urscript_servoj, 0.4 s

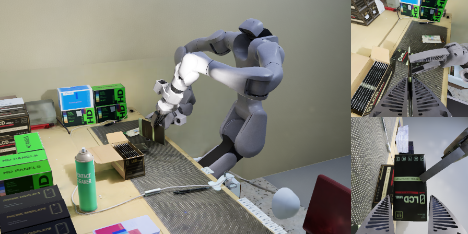R joints -28 -70 -122 -126 -29 -32 -44, 487 -40 143, 77 63 0, 0 1 100, 97. L joints 12 61 67 -127 -85 66 -2, 472 19 182, 24 -52 -82, -90 -43 0, 8. Camera 950 1628 829, -32 -88 -34, -94 34 0
servoj([-0.4836, -1.2168, -2.1226, -2.2027, -0.5095, -0.5606, -0.7731]) # right
rq_move(49) # right
servoj([0.2123, 1.0691, 1.1685, -2.2190, -1.4916, 1.1469, -0.0416]) # left
rq_move(238) # left

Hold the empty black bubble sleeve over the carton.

servoj([-0.4890, -1.2518, -2.1391, -2.2205, -0.5331, -0.5548, -0.7851]) # right
rq_move(43) # right
rq_move(250) # left
